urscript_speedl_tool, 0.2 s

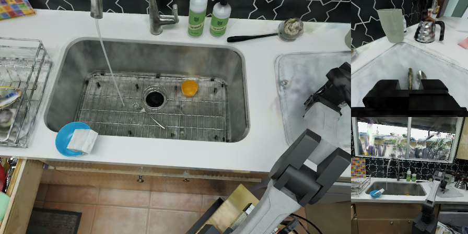R 538 726 396, 71 49 51, 58 -1 -81, 11. Camera 996, 0 91 41, 100 0 0

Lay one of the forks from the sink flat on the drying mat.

speedl(in_tool([0.001, -0.003, 0.001, 0.00, 0.00, 0.00]), a=5)
rq_move(255)
